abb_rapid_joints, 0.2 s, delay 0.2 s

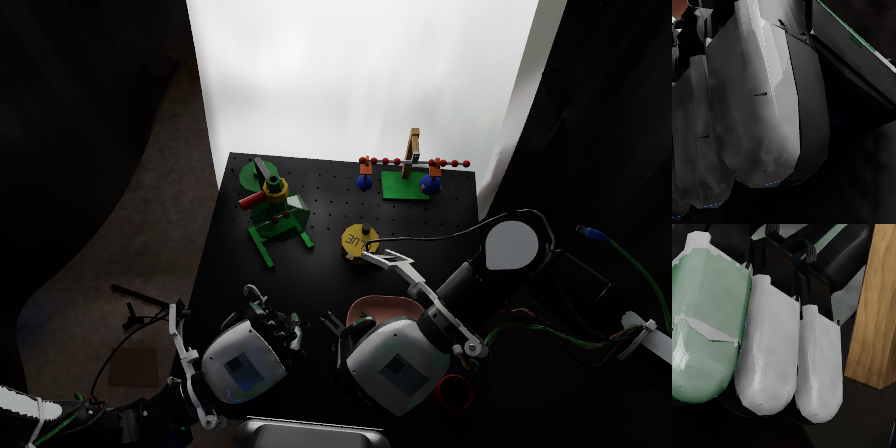R joints -6 -61 59 -119 85 -17, 294 -58 135, 0 -1 -100, 75 -66 0, 16, tips 39 93 69, 39 51 73, 24 75 5, 40 72 -8, 55 71 -20. L joints 72 -65 46 8 -80 121, 345 86 60, 51 -33 -79, 30 -80 53, 48, tips 17 -108 82, 17 -35 85, 14 -73 18, 31 -74 7, 48 -74 -3. Camera 138 -16 740, 51 3 -86, 7 -100 1
T_ROB_R: MoveAbsJ [-5.9,-61.3,59.4,-119.1,85.0,-17.5], vmax, fine, tool0;
T_ROB_R: g_MoveTo 16.1;
T_ROB_R: Set_thumb [38.5,92.7,68.7];
T_ROB_R: Set_index [39.4,50.8,72.9];
T_ROB_R: Set_middle [24.1,74.7,5.4];
T_ROB_R: Set_ring [39.9,72.2,-7.8];
T_ROB_R: Set_little [55.2,70.5,-19.6];
T_ROB_L: MoveAbsJ [71.8,-65.3,46.0,7.5,-79.9,120.9], vmax, fine, tool0;
T_ROB_L: g_MoveTo 47.9;
T_ROB_L: Set_thumb [16.9,-108.3,82.1];
T_ROB_L: Set_index [16.7,-34.5,84.8];
T_ROB_L: Set_middle [14.3,-73.2,17.7];
T_ROB_L: Set_ring [30.8,-73.5,7.3];
T_ROB_L: Set_little [47.8,-73.7,-2.9];

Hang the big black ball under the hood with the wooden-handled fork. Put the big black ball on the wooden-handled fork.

T_ROB_R: MoveAbsJ [-5.7,-61.3,59.4,-119.0,85.2,-17.6], vmax, fine, tool0;
T_ROB_R: g_MoveTo 0.0;
T_ROB_R: Set_thumb [38.6,92.7,68.7];
T_ROB_L: MoveAbsJ [71.1,-68.4,54.3,21.6,-80.1,125.5], vmax, fine, tool0;
T_ROB_L: g_MoveTo 0.0;
T_ROB_L: Set_thumb [16.8,-108.4,82.1];
